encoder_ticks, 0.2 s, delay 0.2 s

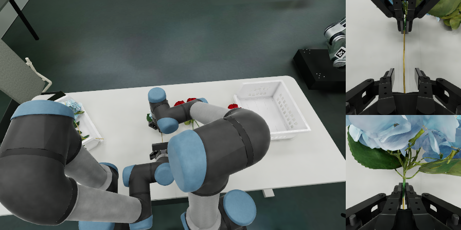R joints -164 -77 120 -133 -90 17, 428 12 78, -1 0 -100, -2 -100 0, 4. L joints -267 -90 157 -157 -48 -89, 314 10 67, 68 3 -74, 4 -100 0, 36. Camera -99 -19 976, 57 -4 -82, -9 -100 -2
184,1177,3410,535,1022,2245,4,-987,1020,3830,262,1507,1038,36

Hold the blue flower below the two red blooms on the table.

184,1177,3410,535,1022,2245,0,-987,1018,3831,265,1509,1038,32
